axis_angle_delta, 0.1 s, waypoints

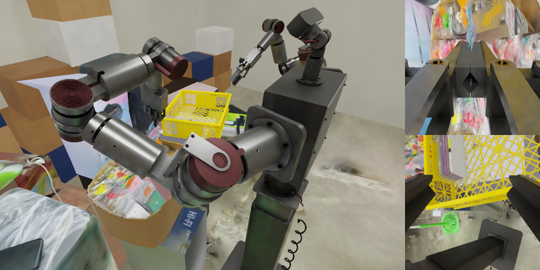R 376 -338 241, 35 60 -72, 21 -80 -56, 66. L 428 180 232, 38 -25 -89, -92 -21 -33, 0. Camera -179 703 704, 48 -67 -56, -81 -58 0

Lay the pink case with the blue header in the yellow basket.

right position: 2.9 6.6 4.8; rotation: 0.89 0.08 -0.45 17.5; gripper: 6.6
left position: 0.6 -1.6 4.6; rotation: 0.09 -0.96 -0.27 16.1; gripper: 0.0
